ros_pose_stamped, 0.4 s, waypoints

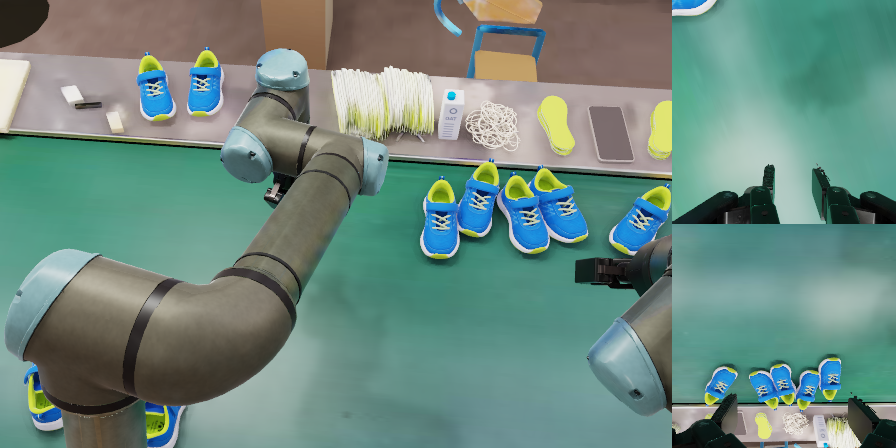R 370 -268 432, 46 2 -89, -1 100 2, 88. L 629 194 181, -4 0 -100, -94 35 4, 33. Camera -109 51 1213, 56 5 -83, 9 -100 0
right_pose: {position: {x: 0.3700, y: -0.2682, z: 0.4318}, orientation: {x: -0.005, y: 0.972, z: 0.011, w: 0.236}}
right_gripper: {position: 0.0876}
left_pose: {position: {x: 0.6285, y: 0.1945, z: 0.1809}, orientation: {x: 0.570, y: -0.821, z: -0.011, w: 0.016}}
left_gripper: {position: 0.0331}

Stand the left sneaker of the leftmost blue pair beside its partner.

left_pose: {position: {x: 0.7101, y: 0.0871, z: 0.1589}, orientation: {x: 0.318, y: -0.948, z: -0.024, w: 0.007}}
left_gripper: {position: 0.0329}
